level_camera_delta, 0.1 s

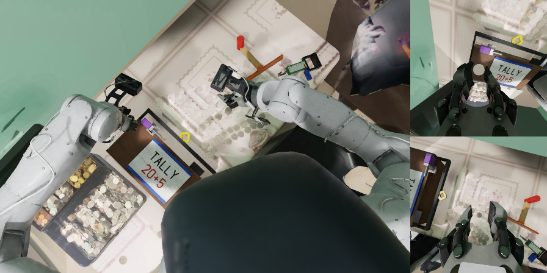R 56 863 283, -63 71 32, 45 0 89, 36. L -228 847 183, 9 98 19, 90 0 -45, 22. Camera 1054, 0 99 16, 100 0 0

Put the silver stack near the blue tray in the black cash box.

R500500500500500500501 L493499488500500500478
